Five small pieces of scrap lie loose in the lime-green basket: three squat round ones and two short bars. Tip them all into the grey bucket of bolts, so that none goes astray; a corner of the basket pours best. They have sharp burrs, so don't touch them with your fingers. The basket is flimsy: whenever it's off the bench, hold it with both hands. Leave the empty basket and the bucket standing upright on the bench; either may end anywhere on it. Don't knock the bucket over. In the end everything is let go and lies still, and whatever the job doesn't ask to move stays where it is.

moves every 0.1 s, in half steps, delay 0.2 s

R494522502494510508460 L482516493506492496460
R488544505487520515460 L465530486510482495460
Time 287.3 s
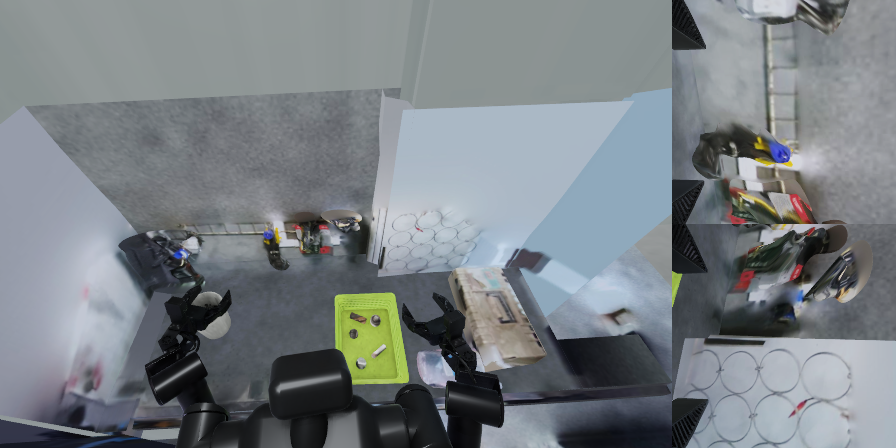C549 R557727369468525591594499533103e560750241 L390731383519528594598500480103e412759265

R479558513473518518460e491522548 L449552473507470480460
R479566521463514518466e512532605 L442554467506464472468e521496407
R492560534465504508482 L436556458494460472483
R494554544468498506490 L438554458484462469491
R493556546462498504500 L444532467478470473500
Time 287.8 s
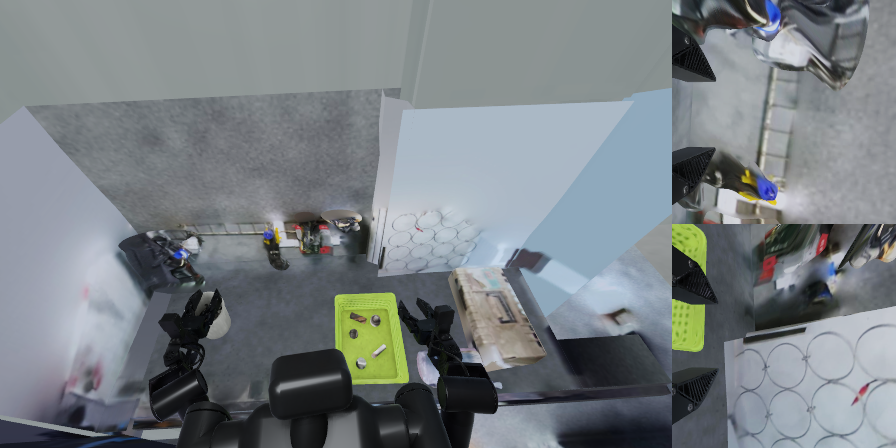C549 R554743371477544587597517517055e560753252 L380738379500519598599487503055e420760256

R504574542448500501500e653430601 L438524470471476478500e459502580
R506582542436498496500e678390608 L435502484469484486500e410490597
R508586542426498494500e690350619 L427502488462490492500
R518598535418500491500e665332628 L422498494460494496500
R530604528420504489500e611342630 L425516486446496491500e291402506
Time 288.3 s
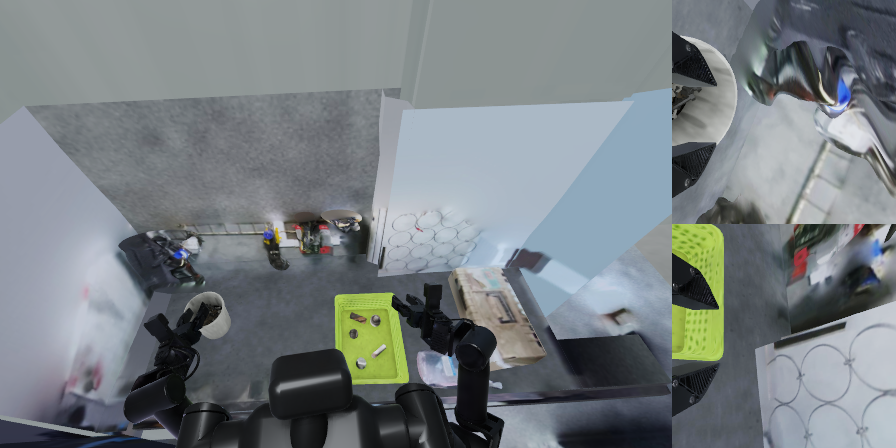C549 R549754380472564571596525516049e579746272 L367749371486546588591472529050e410758263

R533574522447506487500e548394601 L419520475443494489500e288380488
R517538519469502490500 L416522465439492488500e297362474
R503512512486500497500 L428522462450490493500e351388476
R504500508 L446522467464492498500e413426485
L477512487486498503500
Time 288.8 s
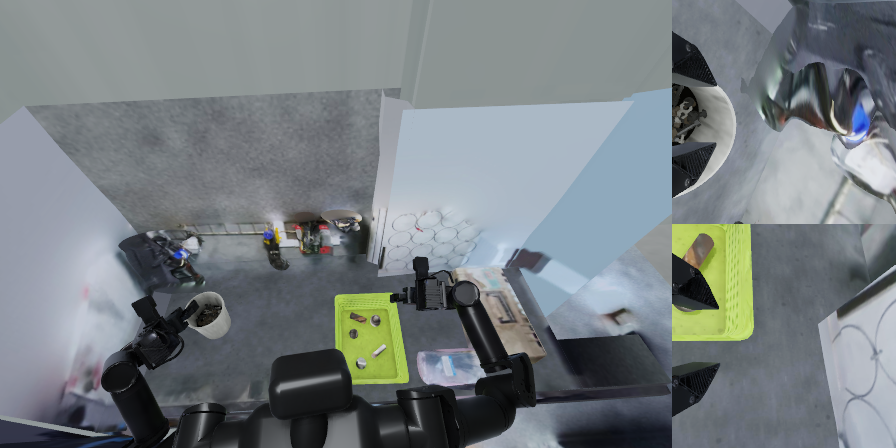C549 R552770385476591534597525503049e599721296 L358750371488567573589475538050e381746264

L500506498
hold
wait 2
L504554502465508482500
L510608507430516466500
L488600505449510483500e429382556
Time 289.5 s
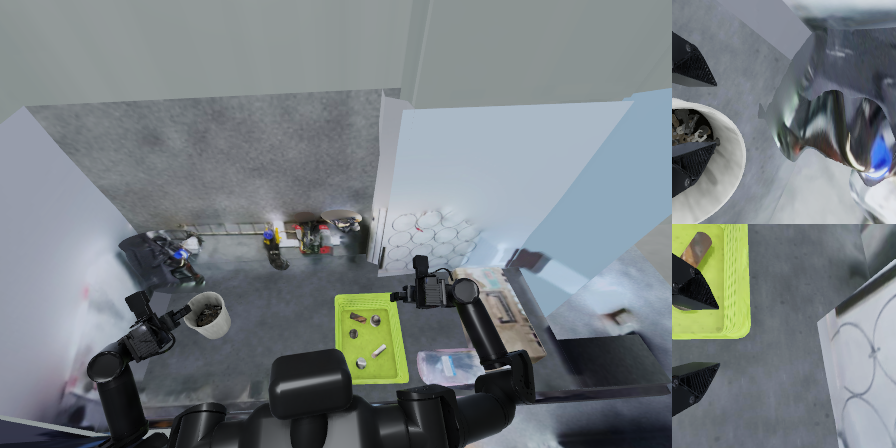C549 R552770386476591534597524502049e599720297 L355755369490578562588478542050e370735264

L482576505480502497500e477454523
L488542501494498502460
L502518502496500498460
L502502504498500500460
L500496504500500500479e494490498
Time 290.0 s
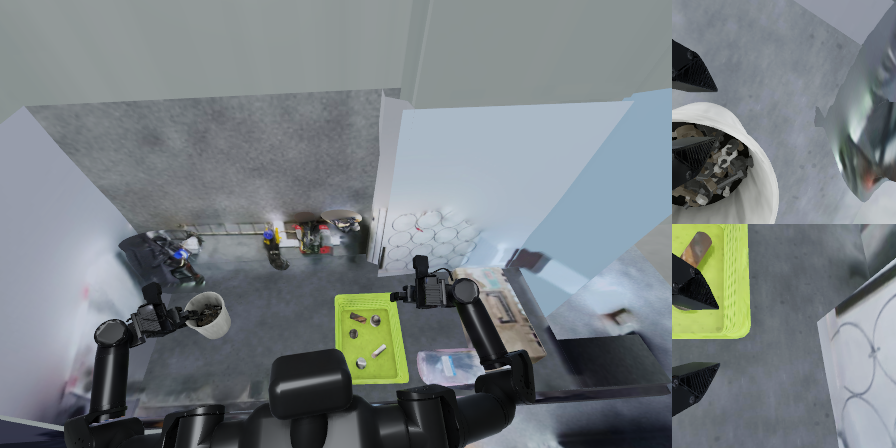C549 R552770386476591534597524502049e599720297 L355774369503592539588479542031e359719271

L502496504502500500491
L500496504502500500491
L500496504502500498491
L500496504
L500496504
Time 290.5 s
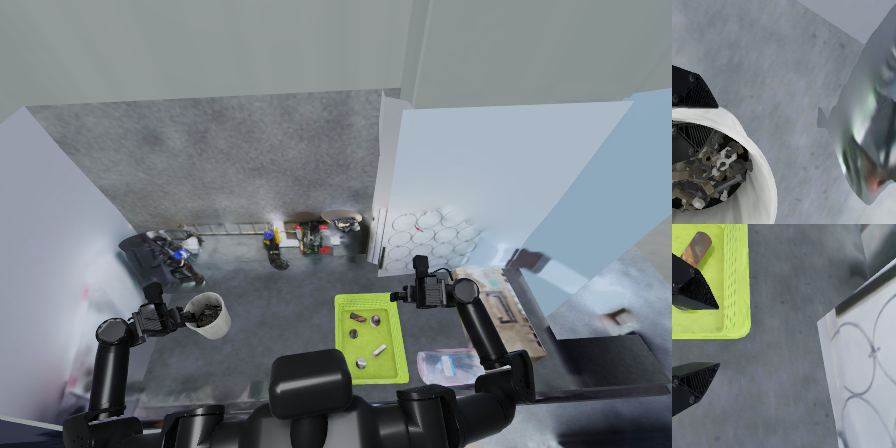C549 R552770386476591534597524502049e599720297 L355775369503593538588480542010e358718272

L502496504
L502484502
L500472502
L516460501
L532454502504504500491
L566462496504510498491e491484479
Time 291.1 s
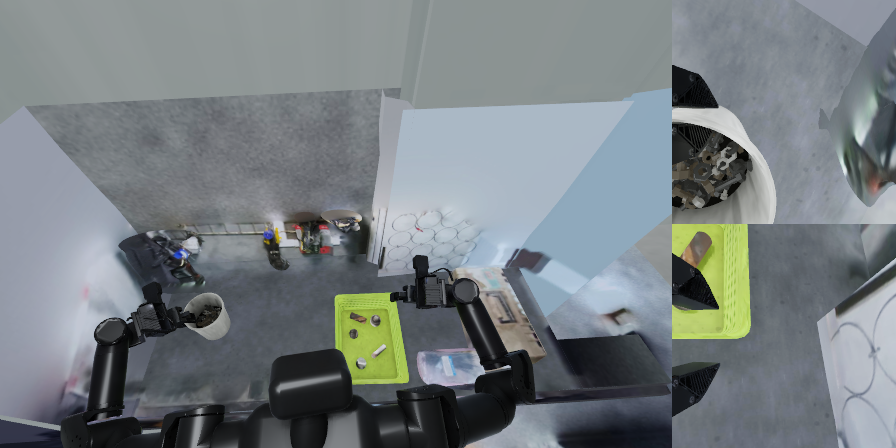C549 R552770386476591534597524502049e599720297 L355773368503593536588480543011e358717271

L585472487502512498491e493490476
L593482481502512500491
L595490481502512500491
L597492483502512498491
L601492484502514496491e495490490
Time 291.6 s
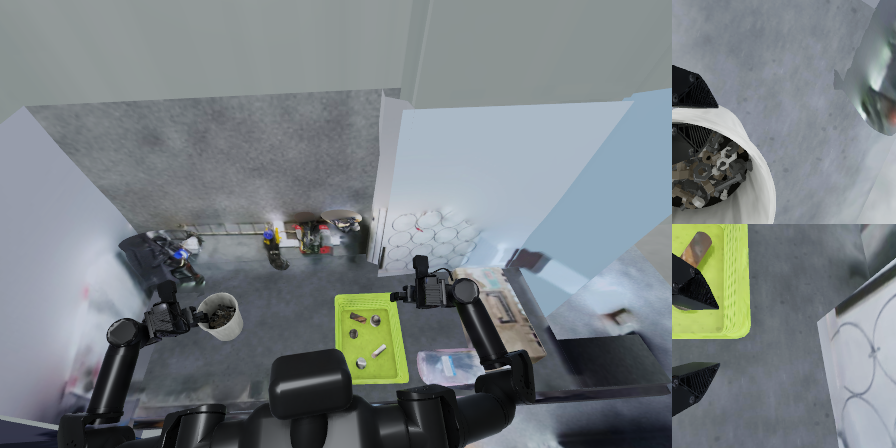C549 R552770386476591534597524502049e599720297 L372768366505593537591481537011e357716267

L599494482502514498491e490480491
L597494477500514500491
L597494477500512500491
L601490484502512498491e497490514
L587498491504512496491e495486514
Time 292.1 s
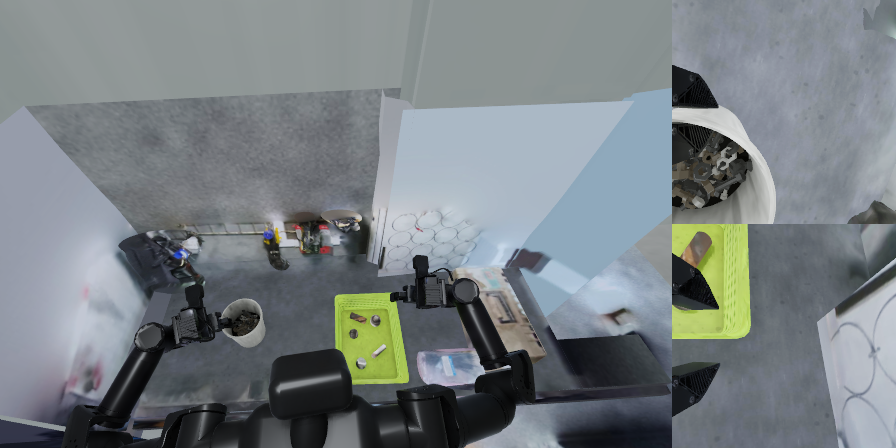C549 R552770386476591534597524502049e599720297 L395768360508593536594481528011e357716265

L565510492502512500491
L530520498
L520518503
L510506507e496490498
L506500502e492486498
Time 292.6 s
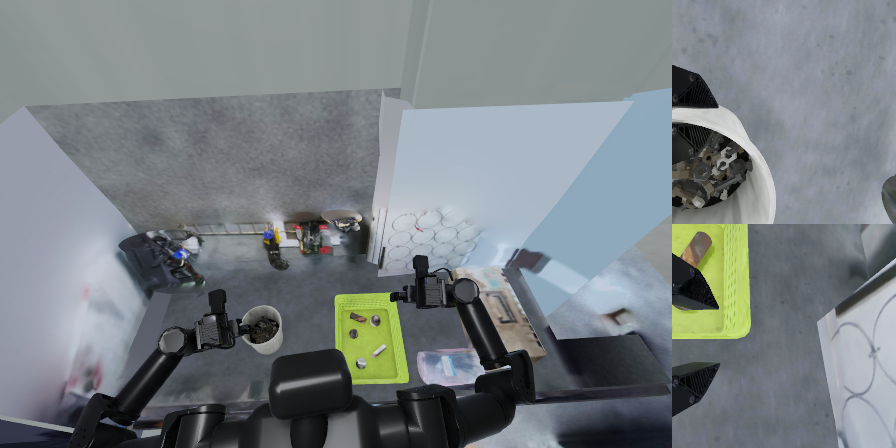C549 R552770386476591534597524502049e599720297 L411772357511593535596481521011e357717268

L502492502
L502488506
L504490506
L504490506
L502492504
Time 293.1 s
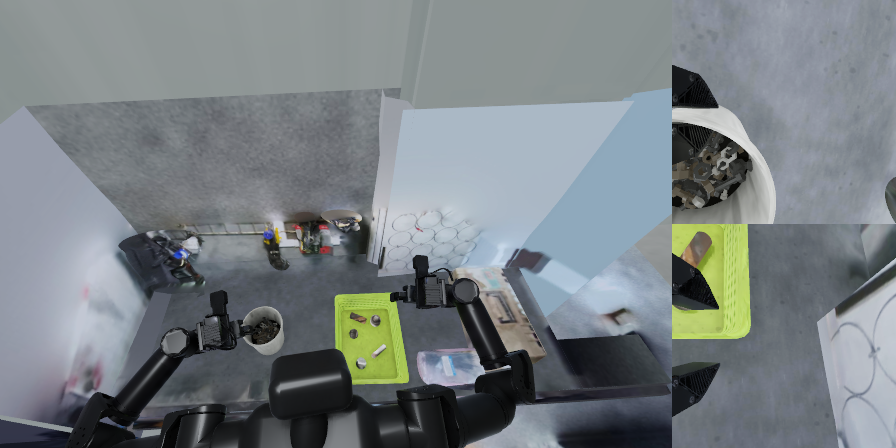C549 R552770386476591534597524502049e599720297 L411774357511593535596480521011e357717268

L502494502
hold
hold
L500502500500500500539
L500504500500500500539
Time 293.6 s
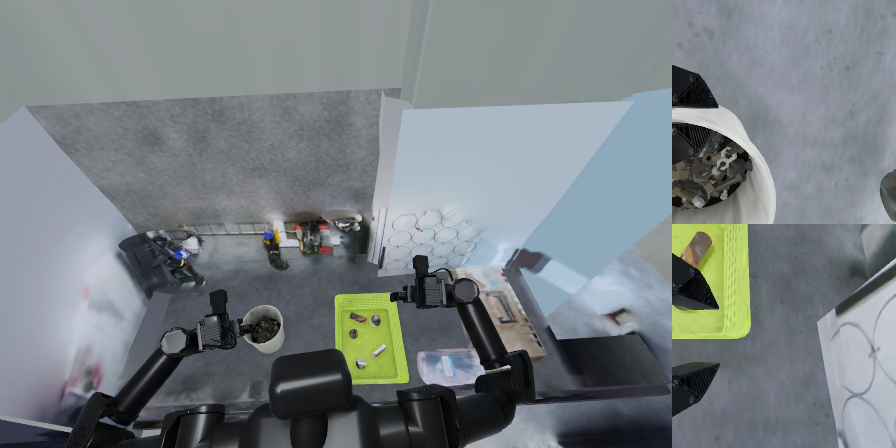C549 R552770386476591534597524502049e599720297 L411773358512593536596480521011e357716267

L496480494514498503532
L495458490528494504513
L484434473535490512500e497488408
L478420463537488516500e524530397
L527432485531496510500
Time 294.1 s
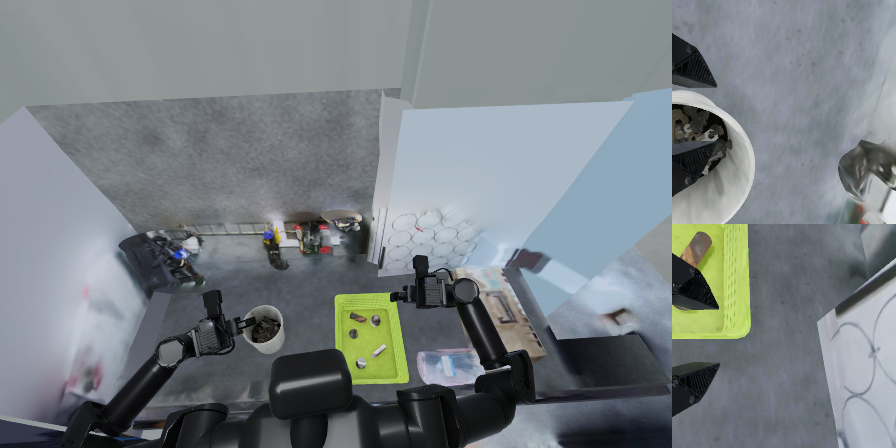C549 R552770386476591534597524502049e599720297 L411761361510584554595476520048e356714262

L573448516526504499500
L606474538518514497500
L617496549512516497500
L623510555512516499500
L631508562516514497500
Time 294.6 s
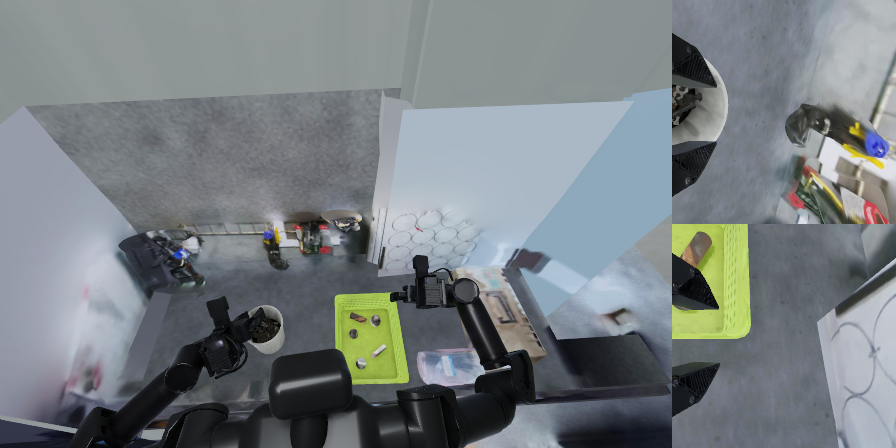C549 R552770386476591534597524502049e599720297 L425746364509567573596474513048e359719261

L635524550510510495500
L630544539506508496500
L628564531500506500500
L625578523
L625578519496500504500
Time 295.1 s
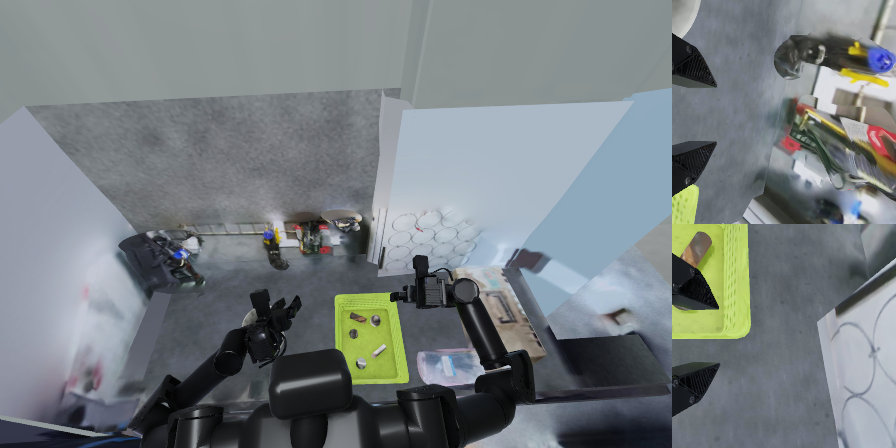C549 R552770386476591534597524502049e599720297 L455751378516558580596471502048e379740281

L627578515496500506500
L616562509498502508500
L598550504498502508500e596526511
L556530497e558516501
L525520489
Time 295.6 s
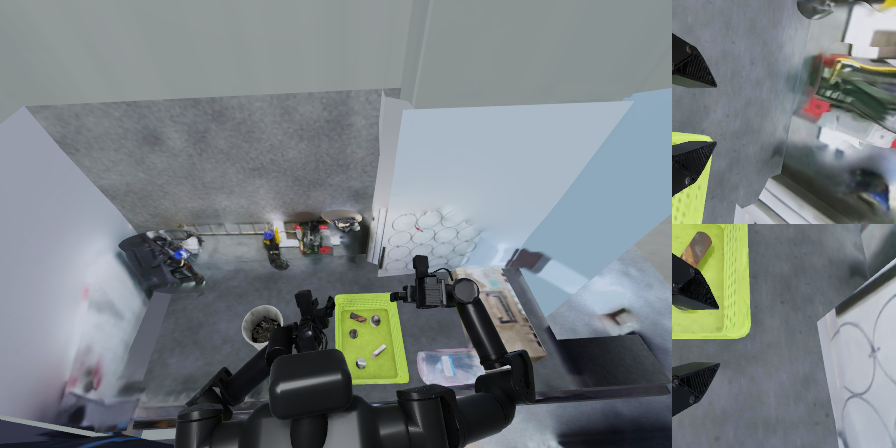C549 R552770386476591534597524502049e599720297 L483765385514559580597474502048e404752290

L503518490
L500518492
L501518490
L500512492
L502508496
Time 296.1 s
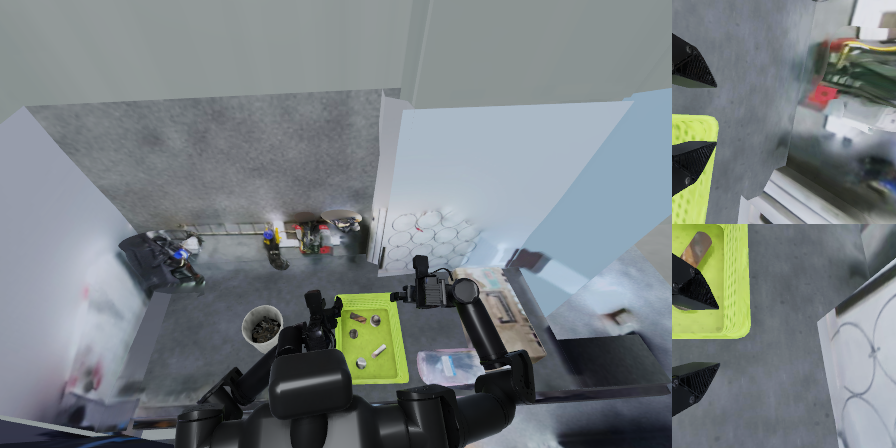C549 R552770386476591534597524502049e599720297 L488767385514559579597475502048e410753290

L500504498
hold
hold
hold
hold
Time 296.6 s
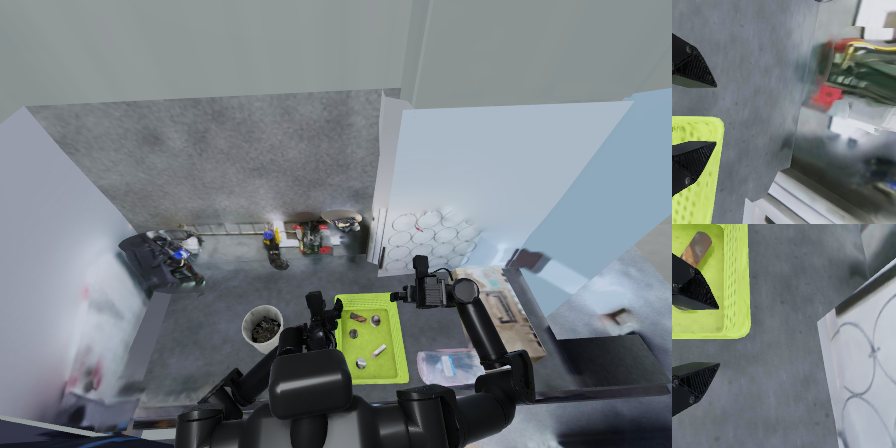C549 R552770386476591534597524502049e599720297 L488768384513560579597476502048e411754289

R492536494496500500500 L512542499
R485574485494500500500 L522584497
R477578483494500502500 L523590489
R479562489 L517566491
R488532497500500502460 L510532499500502498460
R494514498500500502460e504496498 L506516498500502500460
R500502500500500500461e508490500 L500504502500500500462
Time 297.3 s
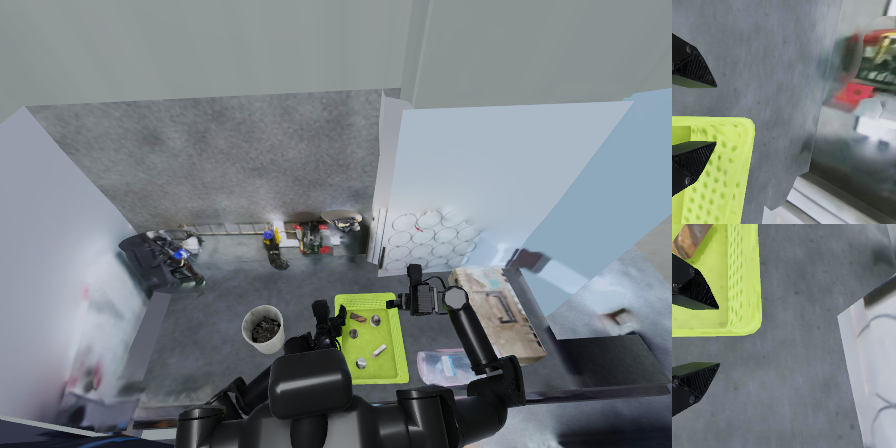C549 R549784384477592531597524502044e596726296 L492783383514560579597476501043e413755286

R502502498498500498479 L500502500500500500481
R504502500500500498493 L494504502500498502494
R506502502500500498494 L494504502500498500495
R506502502500500498494 L494504502500498500495
R506502502500502498494 L494504502500498500495
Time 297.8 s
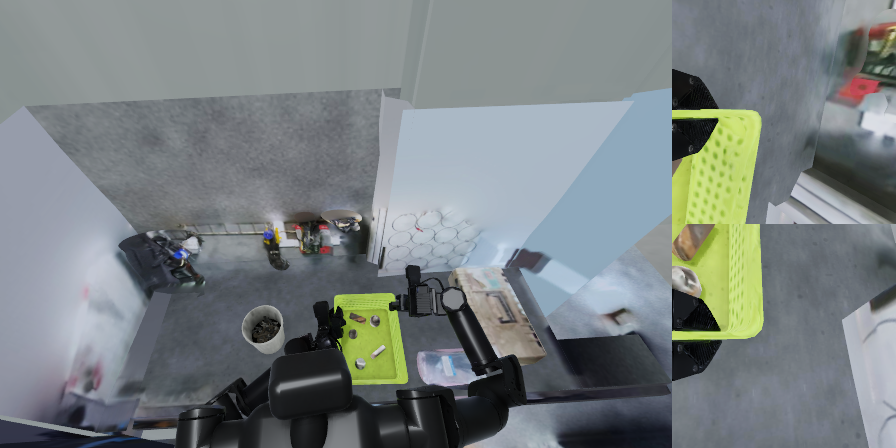C549 R548785384476592531597525502006e596726296 L493784383515559579597475500006e413756285

R506502502 L494504502
R506502502 L494504502
R506492502 L494494502
R506484502 L494486502
R500458506502502500494 L488456507500500502495
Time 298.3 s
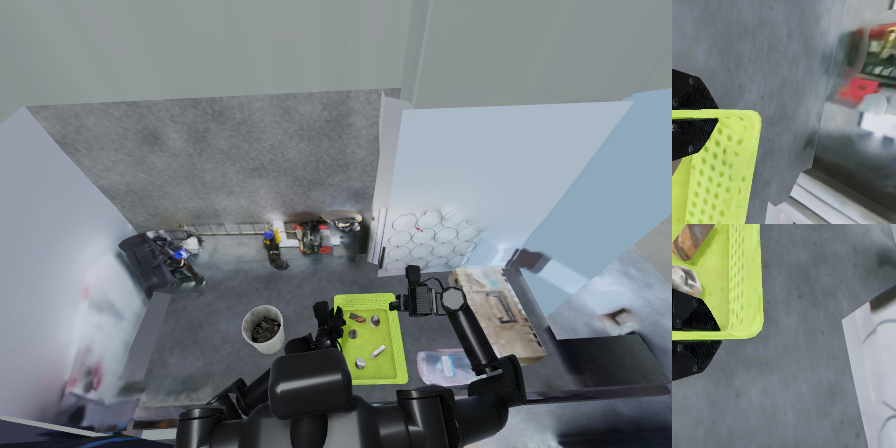C549 R548785384476592531597524502006e596725296 L493784383515559579597475501006e413756285

R493432512506502502495 L481430515504500502495
R466412528514504507495 L454400533514502507495
R442406535518506509494 L431384544517504511495
R428402538521508513494 L417376549521504513495
R426402538523508513494 L417376547523504513495
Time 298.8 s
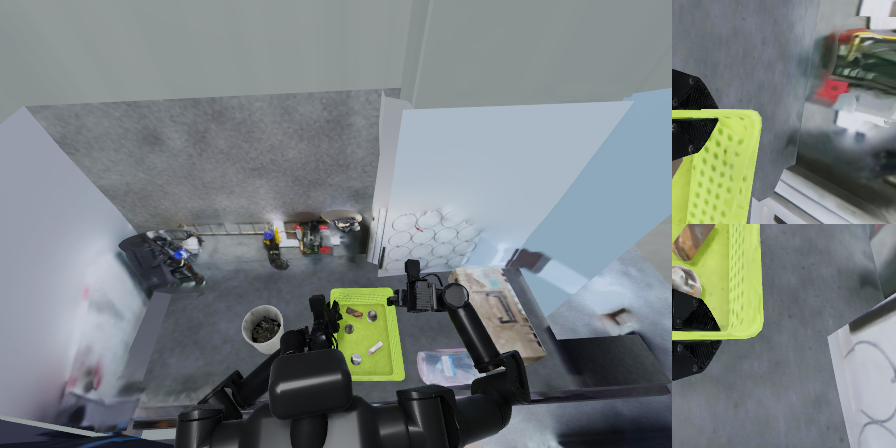C549 R543772385474590534596527501006e597723297 L488770385514558581598479498006e409753290

R424404534523506513495 L416376541523504511495
R422402532523506513495 L414374537523504511495e453466521
R420402528523506513495e480504527 L414374531523502513495e455468515
R418402525523504513494e480500531 L412374525523500513495
R417404523523504513494 L411374521523502513495
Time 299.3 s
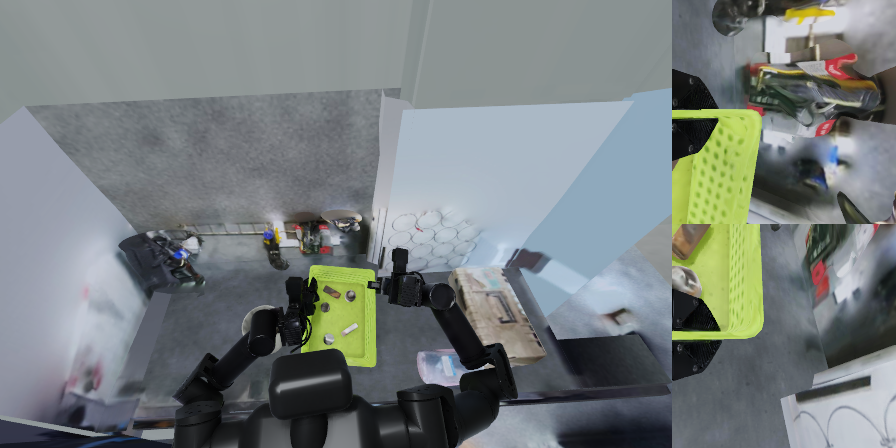C549 R522750392466579551592538502006e591728301 L469741394513544589599491490006e395744297

R413402521525504513494 L409372517525502513495
R409404519525504513494 L405374515527502514495e436450494
R407408517525504513494e451508547 L403378511527502514495e435450484
R399414514523504515494e445504549 L397384508523502513495
R395418512521504515495 L393388508523502515495
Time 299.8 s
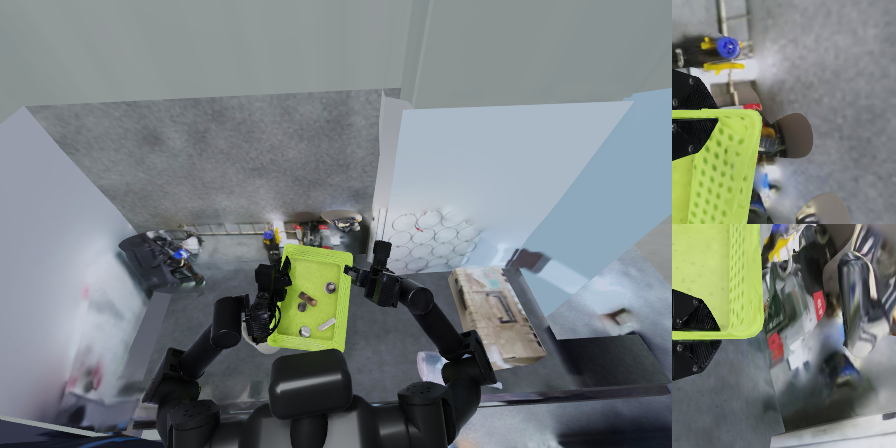C549 R500728397460563567588548508006e581731310 L448712398512527596599505486006e379732298

R389422512521506515495 L389388508523502517495
R383426511521506517495 L387392506521502517495
R391440516521504519495 L397402508523502519495e451452445
R399452520521504521495 L407414513523502519495e463464446
R412484531519506521495 L422448526521504519495
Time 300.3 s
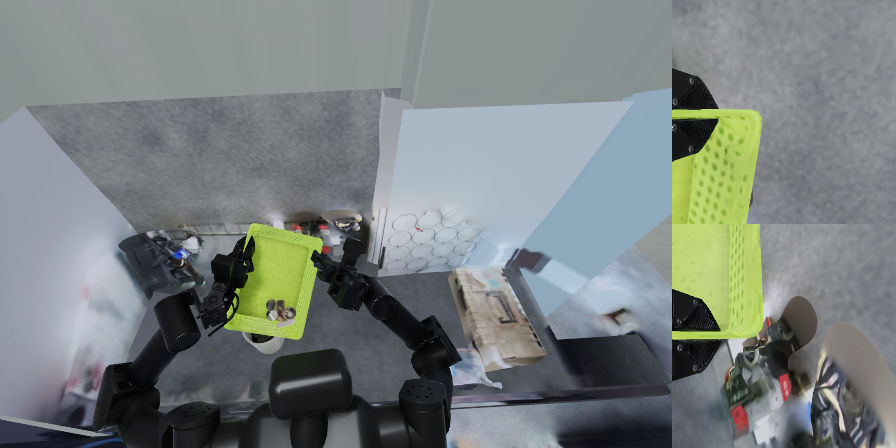C549 R473709400456542579581557514006e562735320 L423685400514510598596522484006e362717288

R420508542519508521495e448522491 L430472536521506519495
R433536542517508519495e465524482 L446502537519504519495
R443546543519508519495 L456512534519504519495
R468538526513504513495 L477514517513502513495
R487528511508502508495 L490510503510500509495
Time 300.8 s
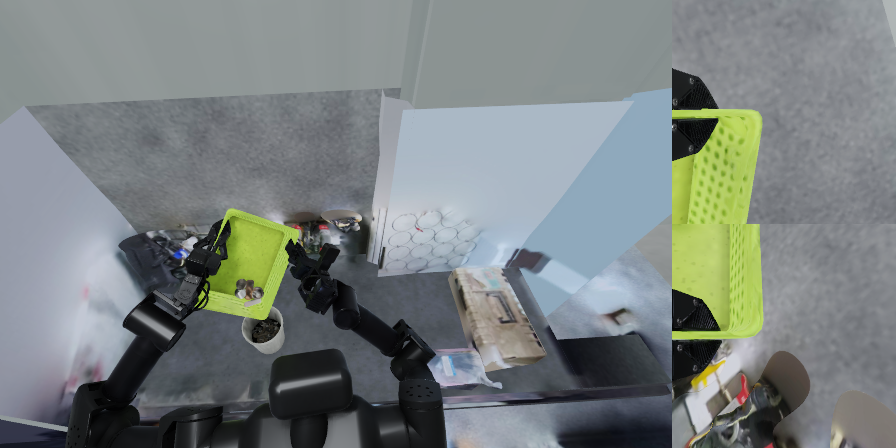C549 R452706410456516588570568522006e547740320 L408674407520492598589542485006e357713277

R498508504504500506495e508498500 L496494498508500504495
R500504502e510492509 L494496500
R502496502 L496488500
R502492502 L496486498
R502494502 L496486498
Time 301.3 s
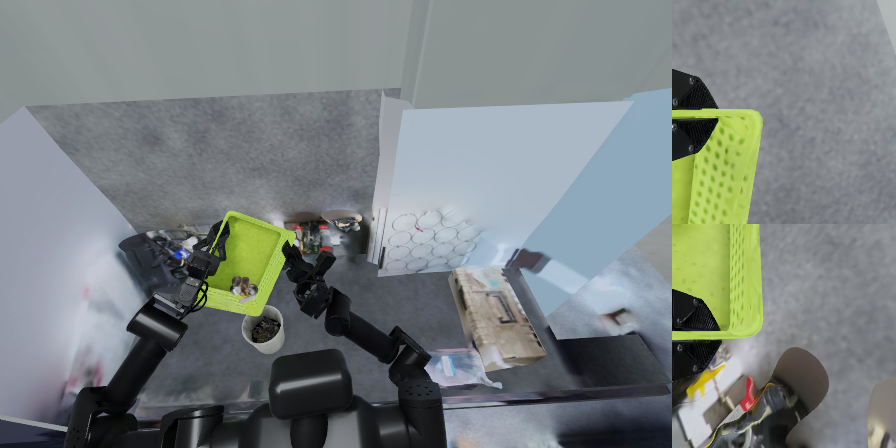C549 R449712412456510589566570525006e546743316 L406678408522488597587548486006e357714273

R502494502 L496486500
R502496502 L496488500
R502496502 L496488500
R504500504506498508494 L507482490508496506495
R504502508511496515494 L517476483513494515495
R508514508513494519494 L531480478515492521495
R510518509513492523494 L540484474515490523495
R516514501513496521494e519510479 L542482468515494519495
R518504493515498517494e519508483 L540480462517498517495
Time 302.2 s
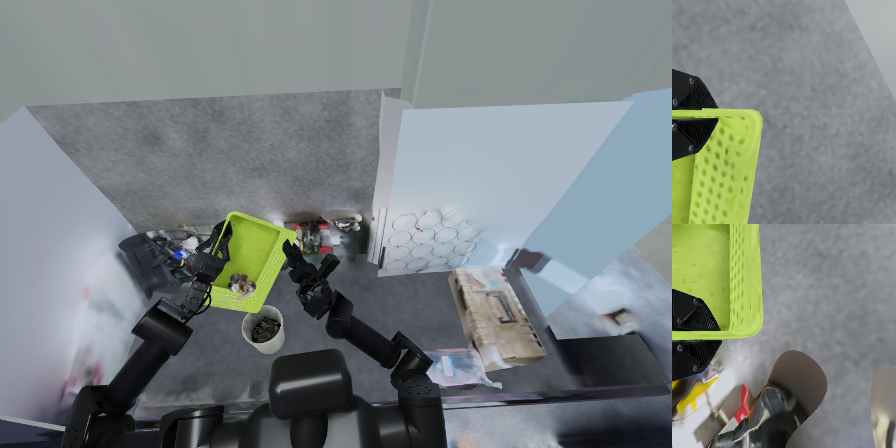C549 R449712414451497587557575534006e547746313 L410674405518482597581558495006e356713273

R523502485513502511494 L536484462515502513495
R527504480512506509494 L536490466514504509495e499504484
R529504476510510509494 L536492466514508509495e501506482
R532502474510510509494 L534492466512510507495
R530504472510510509495e505512474 L532494464512510507495
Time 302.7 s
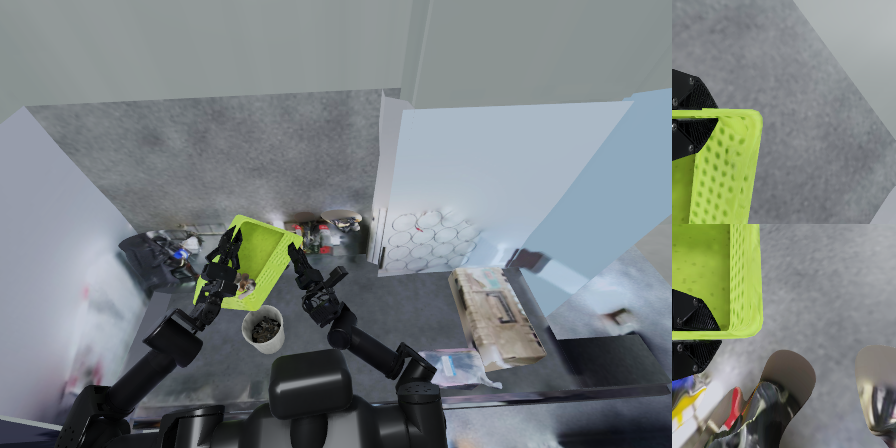C549 R454712410453479586548576544006e550749307 L420671396522472593573568503006e355711271

R530502470512510509494 L532494462514510507495
R528504470512510509494 L530496460514510507495
R526506469510510507494 L528498460512510507495
R524506469510508507494 L526498457512508507495
R522506469512506509494 L527500455514506507495
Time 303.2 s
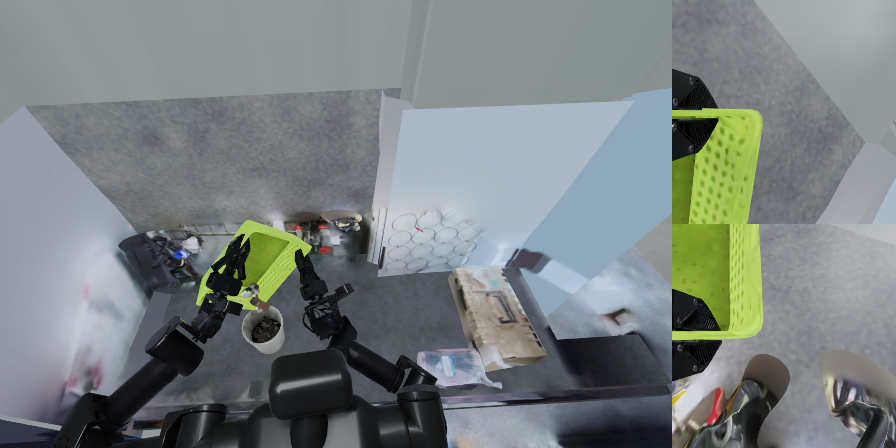C549 R462710402463466587547574549006e550752300 L429669387532463587569572505006e354710265

R522508469512506509494 L525502453514506507495
R520510469512506509494e495506486 L523504453514506507495e510522471
R520510469512506509494e495504488 L523506451514506505495e512526467
R520508469512506507494 L521506451514504505495
R520508463514508507494 L523508443516506505495
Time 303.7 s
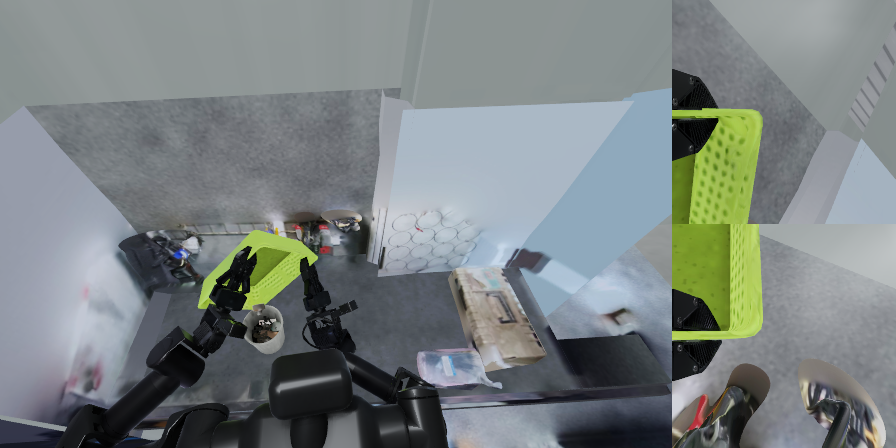C549 R467710394471453583545570555006e549755294 L436669375541455579564576510006e355712258

R522510459518508509494 L526512435518506505495
R511514479508504506494 L512512463510502503495
R502510496 L499506490
hold
R502502502 L498496498
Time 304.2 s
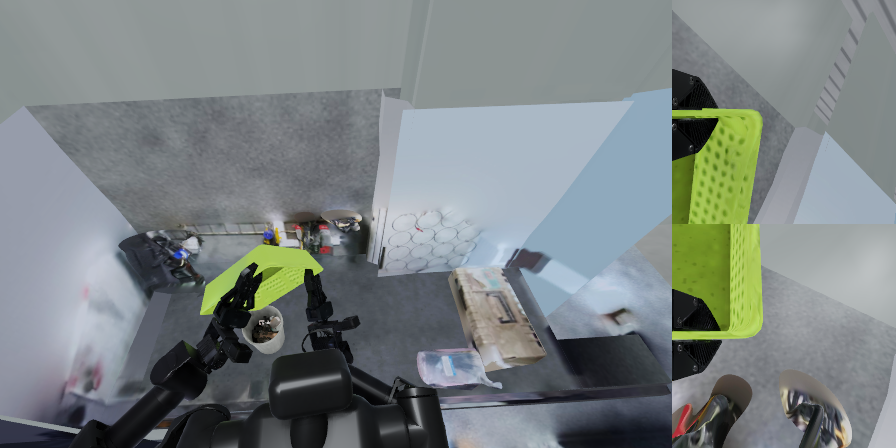C549 R471711386477442578544566561006e546756290 L441671363546448572561577517006e357715251

R504502502
R504502502
R504502502
R504502502
R505474516488500495495 L494464528488500493495
R506444528476498491495 L491432558477498489495
R524430529467496486495 L504420570471498486495
R536444528457494482495 L509432581461496484495
R553470515455494479494 L526466574459496484495
